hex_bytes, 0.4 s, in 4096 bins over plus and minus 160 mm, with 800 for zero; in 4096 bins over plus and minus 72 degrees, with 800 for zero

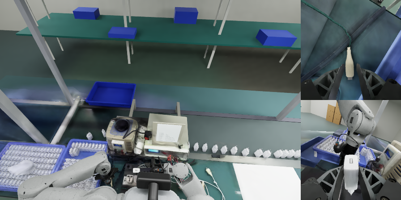R -63 932 334, -96 25 8, 0 -32 95, 23. L -256 1128 339, 4 100 -8, -91 0 -40, 28. Camera 1178, 1 71 70, 100 -2 0

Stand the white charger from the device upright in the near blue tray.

7F283F81E80480A427FFF82C77E51F876970656718
